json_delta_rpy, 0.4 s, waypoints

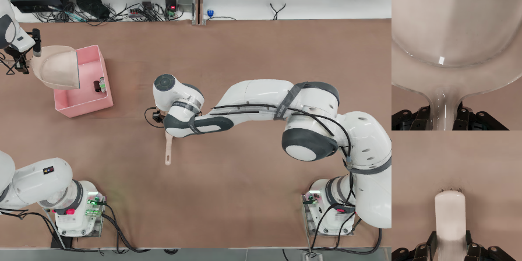R 322 150 51, 0 7 -100, 1 -100 -7, 39. L 513 760 215, -11 31 -95, -96 -29 1, 25. Camera -94 21 1044, 36 1 -93, 0 -100 -1

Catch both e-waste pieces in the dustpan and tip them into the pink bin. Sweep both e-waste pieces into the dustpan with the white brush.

{"right": {"position": {"x": -0.2, "y": -0.3, "z": 0.1}, "rotation": {"roll": -0.1, "pitch": 0.3, "yaw": -0.1}, "grip": 0.00}, "left": {"position": {"x": -8.2, "y": -5.3, "z": 3.5}, "rotation": {"roll": -0.4, "pitch": -0.4, "yaw": -1.0}, "grip": 0.00}}
